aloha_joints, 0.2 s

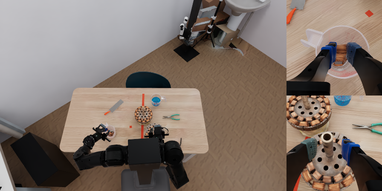R joints -29 15 -21 121 -2 -26 -21, 221 -89 171, 82 1 -57, 2 -100 1, 40. L joints -8 -65 46 68 -42 -29 -19, 253 268 107, 60 -48 -64, -63 -78 0, 17. Camera -161 -8 1370, 48 -1 -88, -6 -100 -2
[-0.135, -1.140, 0.806, 1.183, -0.725, -0.512, -0.337, 0.18, -0.513, 0.260, -0.363, 2.111, -0.039, -0.448, -0.358, 0.41]

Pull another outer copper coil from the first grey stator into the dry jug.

[-0.136, -1.137, 0.807, 1.183, -0.722, -0.515, -0.339, 0.33, -0.512, 0.286, -0.349, 2.121, -0.011, -0.412, -0.361, 0.42]
